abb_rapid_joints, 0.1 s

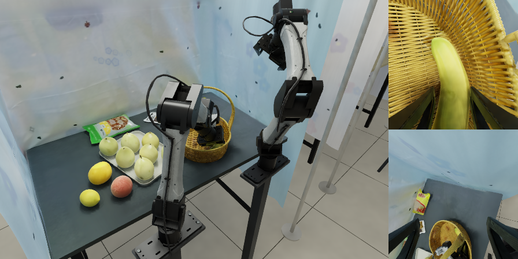R joints -43 59 94 -83 1 41, 154 -373 369, 49 -46 -74, -87 -23 -43, 91. L joints -56 112 65 -9 16 -12, 216 -177 39, 6 -60 -80, -77 -54 35, 49. Camera -384 459 719, 62 -53 -58, -65 -76 -1
T_ROB_R: MoveAbsJ [-42.6,58.7,93.7,-83.0,0.7,40.7], vmax, fine, tool0;
T_ROB_R: g_MoveTo 91.0;
T_ROB_L: MoveAbsJ [-56.2,112.3,64.5,-9.0,16.4,-12.1], vmax, fine, tool0;
T_ROB_L: g_MoveTo 49.2;

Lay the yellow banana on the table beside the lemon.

T_ROB_R: g_MoveTo 91.7;
T_ROB_L: MoveAbsJ [-57.1,113.7,65.1,-7.4,15.1,-13.2], vmax, fine, tool0;
T_ROB_L: g_MoveTo 48.6;
